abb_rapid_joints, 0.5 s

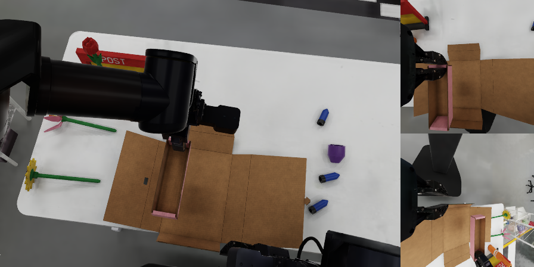R joints -27 -57 77 -145 -23 57 9, 164 -28 130, 5 54 -84, 100 -4 4, 24. L joints -91 24 -118 -95 48 57 -30, 431 110 121, 0 1 -100, -100 5 0, 8. Camera 141 28 926, 37 4 -93, 12 -99 0
T_ROB_R: MoveAbsJ [-27.0,-56.9,76.6,-144.8,-23.0,57.3,9.4], vmax, fine, tool0;
T_ROB_R: g_MoveTo 23.7;
T_ROB_L: MoveAbsJ [-91.0,24.0,-117.7,-94.6,48.1,57.2,-30.3], vmax, fine, tool0;
T_ROB_L: g_MoveTo 8.4;

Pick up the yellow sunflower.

T_ROB_R: g_MoveTo 23.6;
T_ROB_L: MoveAbsJ [-82.0,11.9,-113.4,-81.3,45.6,59.3,-30.2], vmax, fine, tool0;
T_ROB_L: g_MoveTo 0.0;
